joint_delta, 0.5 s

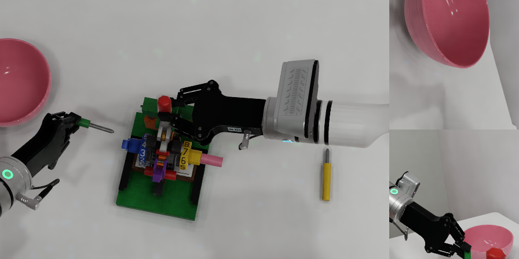R joints 30 112 85 46 -69 66 261, 399 19 190, 25 94 -25, 95 -29 -11, 18. L joints -14 -79 -41 -96 -19 13 -308, 411 162 132, 66 -45 -60, 52 -30 80, 11. Camera 102 9 1035, 30 -3 -95, -9 -100 0

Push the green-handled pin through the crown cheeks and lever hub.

R500500500500500500500482 L572378449522569476523489
